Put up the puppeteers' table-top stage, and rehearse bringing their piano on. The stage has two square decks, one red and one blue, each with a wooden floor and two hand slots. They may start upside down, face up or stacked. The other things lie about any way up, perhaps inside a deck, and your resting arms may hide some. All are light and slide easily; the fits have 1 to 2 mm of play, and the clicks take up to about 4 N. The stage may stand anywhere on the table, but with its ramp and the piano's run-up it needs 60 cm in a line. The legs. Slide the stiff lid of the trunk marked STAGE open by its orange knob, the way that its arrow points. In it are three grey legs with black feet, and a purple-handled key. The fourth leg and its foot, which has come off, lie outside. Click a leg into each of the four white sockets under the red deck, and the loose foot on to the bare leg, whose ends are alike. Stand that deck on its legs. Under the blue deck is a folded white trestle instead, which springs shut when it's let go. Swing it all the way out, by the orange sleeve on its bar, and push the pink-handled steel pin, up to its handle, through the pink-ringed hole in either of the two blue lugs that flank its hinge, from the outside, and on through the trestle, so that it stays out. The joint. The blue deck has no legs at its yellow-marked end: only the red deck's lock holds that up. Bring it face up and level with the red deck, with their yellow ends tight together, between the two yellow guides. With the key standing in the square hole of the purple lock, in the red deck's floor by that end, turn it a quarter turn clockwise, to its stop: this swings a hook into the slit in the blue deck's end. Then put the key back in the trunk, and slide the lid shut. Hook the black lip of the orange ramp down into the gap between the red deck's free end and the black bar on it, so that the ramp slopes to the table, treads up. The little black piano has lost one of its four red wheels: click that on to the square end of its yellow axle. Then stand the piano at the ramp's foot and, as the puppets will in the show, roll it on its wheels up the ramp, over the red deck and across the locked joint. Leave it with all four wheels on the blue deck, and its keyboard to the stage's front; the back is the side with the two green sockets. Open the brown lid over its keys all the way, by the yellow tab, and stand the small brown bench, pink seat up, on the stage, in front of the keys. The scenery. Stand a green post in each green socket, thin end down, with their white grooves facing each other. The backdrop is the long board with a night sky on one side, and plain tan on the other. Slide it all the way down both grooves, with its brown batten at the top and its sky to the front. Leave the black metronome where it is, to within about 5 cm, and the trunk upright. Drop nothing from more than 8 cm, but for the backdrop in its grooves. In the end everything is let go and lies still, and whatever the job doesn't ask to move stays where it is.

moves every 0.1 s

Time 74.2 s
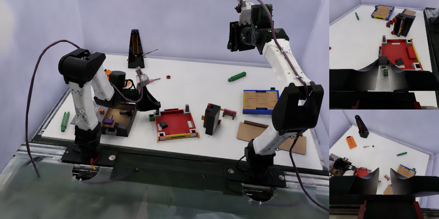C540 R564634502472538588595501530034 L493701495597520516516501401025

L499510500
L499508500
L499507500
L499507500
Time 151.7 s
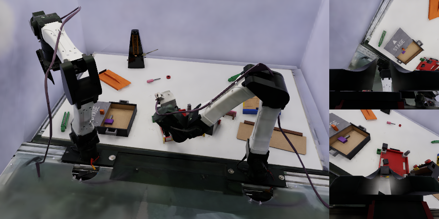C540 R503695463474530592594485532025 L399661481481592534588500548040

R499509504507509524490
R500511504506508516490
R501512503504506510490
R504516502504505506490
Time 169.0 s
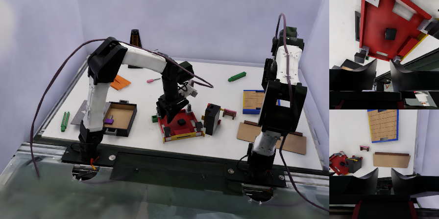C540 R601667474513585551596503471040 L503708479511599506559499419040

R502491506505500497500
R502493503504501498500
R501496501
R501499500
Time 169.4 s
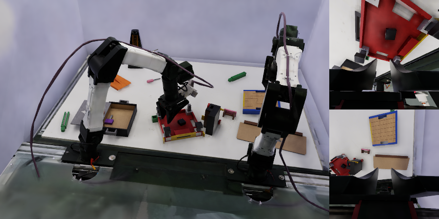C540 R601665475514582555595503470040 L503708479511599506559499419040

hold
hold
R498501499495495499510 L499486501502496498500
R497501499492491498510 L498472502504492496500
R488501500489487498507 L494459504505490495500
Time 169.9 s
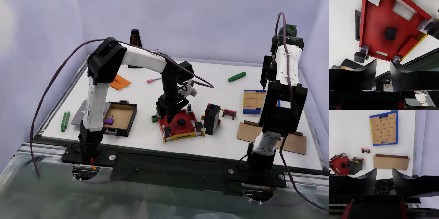C540 R601666476513583554596502473049 L502706478511599507560499420040

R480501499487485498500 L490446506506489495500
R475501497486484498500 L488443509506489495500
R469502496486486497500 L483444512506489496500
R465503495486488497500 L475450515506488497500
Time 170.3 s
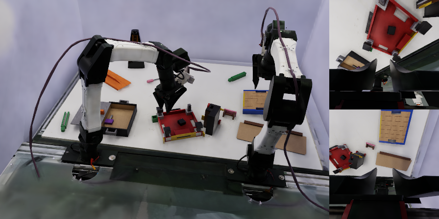C540 R593665478506587549599500488049 L501694479516598512565498424040

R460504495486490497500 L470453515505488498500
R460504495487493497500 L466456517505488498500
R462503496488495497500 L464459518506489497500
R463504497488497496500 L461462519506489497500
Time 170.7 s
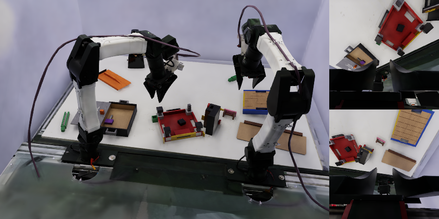C540 R576666480500592540600497505049 L491683484517597518574499433040

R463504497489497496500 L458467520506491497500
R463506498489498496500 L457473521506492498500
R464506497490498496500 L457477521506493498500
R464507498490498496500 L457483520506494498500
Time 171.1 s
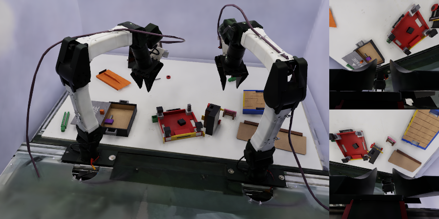C540 R563668481499594534599497512049 L481676491518595524581500441040

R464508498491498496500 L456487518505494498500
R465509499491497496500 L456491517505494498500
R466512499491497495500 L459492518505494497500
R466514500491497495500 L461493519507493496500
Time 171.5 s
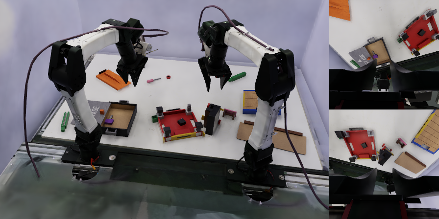C540 R548671483497596528598497519049 L466674496516594530587501450040

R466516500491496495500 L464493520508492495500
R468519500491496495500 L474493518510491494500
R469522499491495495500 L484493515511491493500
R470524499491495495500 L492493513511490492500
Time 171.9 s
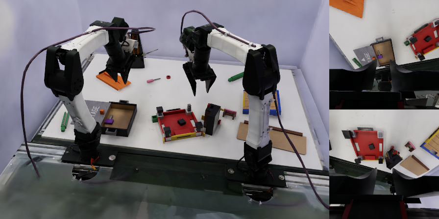C540 R534677484498598521596496526049 L455674500515591537592501461040

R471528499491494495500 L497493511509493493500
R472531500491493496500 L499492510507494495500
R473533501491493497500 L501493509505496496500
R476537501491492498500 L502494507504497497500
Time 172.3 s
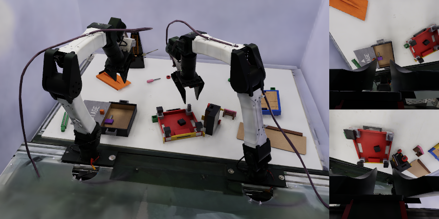C540 R525688485501599513594494533049 L455673501516589542593500464040

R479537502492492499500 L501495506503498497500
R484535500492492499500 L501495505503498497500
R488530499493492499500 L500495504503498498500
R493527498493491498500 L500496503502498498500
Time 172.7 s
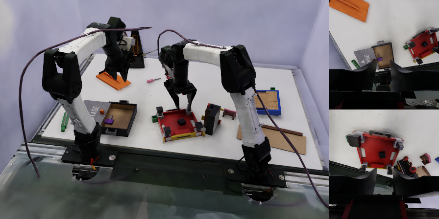C540 R520696486501600509592496538049 L455673502517588544594499465040

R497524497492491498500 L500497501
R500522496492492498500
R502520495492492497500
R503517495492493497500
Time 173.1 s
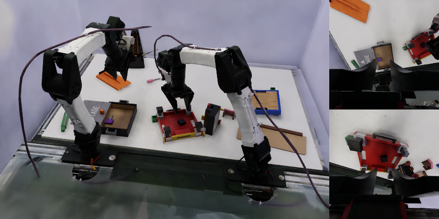C540 R517702487500600506590498543049 L455672503518588545594498466040

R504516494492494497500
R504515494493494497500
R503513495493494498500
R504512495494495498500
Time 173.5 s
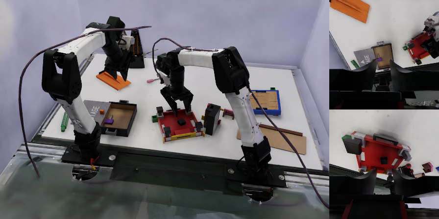C540 R517705487501600503588498547049 L455672503518588545594498466040

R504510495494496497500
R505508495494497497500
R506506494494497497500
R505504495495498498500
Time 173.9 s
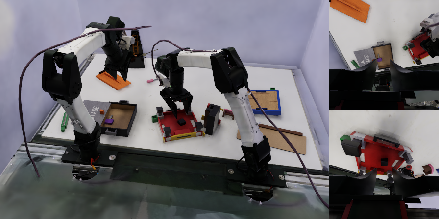C540 R517707487501600502587498549049 L455672503518588545594498466040

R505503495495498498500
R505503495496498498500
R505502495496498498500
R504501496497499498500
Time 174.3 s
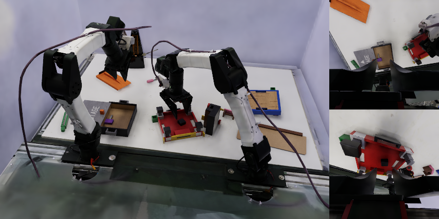C540 R517708487501600500586499550049 L455672503518588545594498466040

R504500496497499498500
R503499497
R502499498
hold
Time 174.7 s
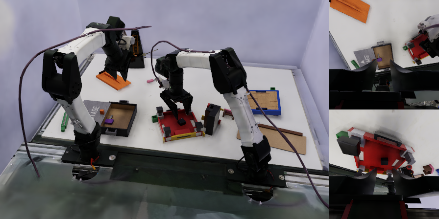C540 R518708486503600498586499551049 L455672503518588545594498466040

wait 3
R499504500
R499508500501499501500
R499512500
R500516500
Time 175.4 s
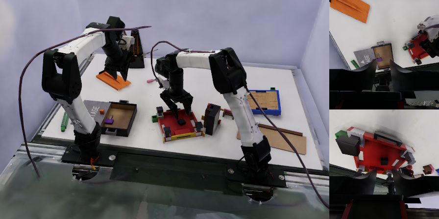C540 R518709486503600498586499552049 L455672503518588545594498466040

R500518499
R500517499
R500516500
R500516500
